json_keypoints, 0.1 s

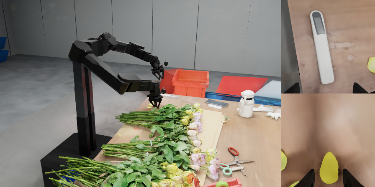R 467 33 15, 9 15 -98, 86 -51 0, 32. L 418 323 147, 46 -24 -85, -18 -97 17, 59. Camera 973 -1739 788, -31 89 -34, 94 33 0
{"right": {"points": [455.9, 15.0, 133.4, 444.3, 46.0, 15.2, 489.3, 19.2, 15.3]}, "left": {"points": [362.7, 351.5, 249.2, 411.3, 284.8, 153.6, 425.5, 361.2, 140.1]}}

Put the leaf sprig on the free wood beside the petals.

{"right": {"points": [456.0, 13.5, 153.3, 444.2, 45.8, 35.2, 489.9, 17.1, 35.1]}, "left": {"points": [362.7, 351.4, 249.2, 411.4, 284.4, 153.7, 425.7, 361.5, 140.0]}}
